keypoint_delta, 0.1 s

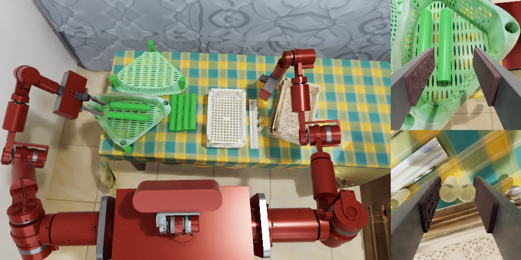R 299 1153 586, 1 100 9, 56 -7 82, 32. L -386 1076 478, 61 79 -7, -10 0 -99, 38. Camera 1256, -1 94 34, 100 1 0

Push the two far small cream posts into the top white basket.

R479451491503499505497500496 L500503499501499505500499497
